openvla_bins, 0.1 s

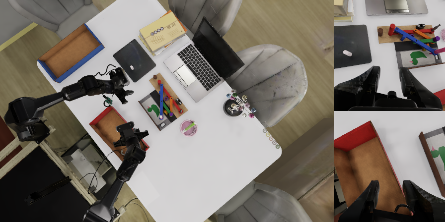R -181 105 949, -28 -29 91, 93 -33 18, 40. L -184 -110 940, 52 -6 85, 43 88 -20, 32. Camera 1063, 0 -9 -100

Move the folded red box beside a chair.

130 135 127 122 132 142 115 141 117 132 135 136 130 87
